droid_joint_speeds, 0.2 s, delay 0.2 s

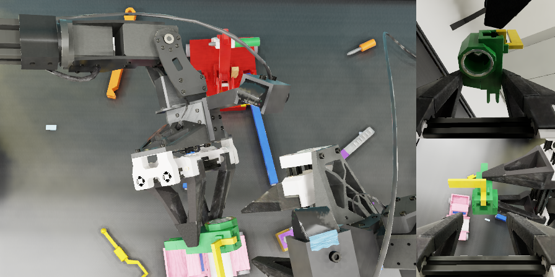R joints 30 -15 16 -25 48 14, -112 -50 304, 1 73 -68, 94 23 26, 46. L joints 11 15 7 -76 81 50, -105 4 261, -94 -22 -26, -34 43 84, 38. Camera -149 -10 780, 27 2 -96, 3 -100 -1

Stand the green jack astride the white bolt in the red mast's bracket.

[-0.08, 0.11, 0.07, -0.04, -0.19, 0.05, 0.16, 0.00, 0.01, 0.00, 0.00, -0.01, 0.00, 1.00]
